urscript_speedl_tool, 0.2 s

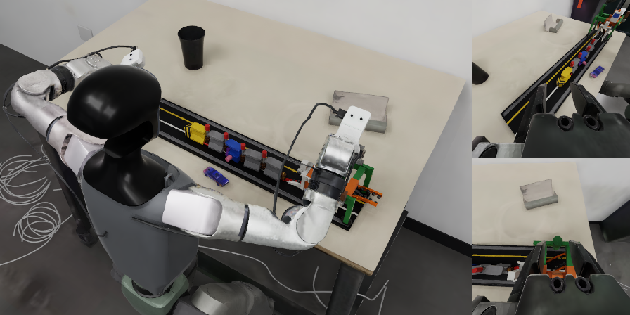R 254 772 740, 41 64 65, 85 -1 -52, 36. L -202 778 946, 83 54 10, 13 -1 -99, 36. Camera 923, 0 73 68, 100 0 0

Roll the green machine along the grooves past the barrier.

speedl(in_tool([-0.001, 0.009, 0.013, -0.05, 0.00, 0.09]), a=5) # right
rq_move(150) # right
speedl(in_tool([-0.001, -0.001, -0.001, 0.00, 0.00, 0.00]), a=5) # left
rq_move(148) # left
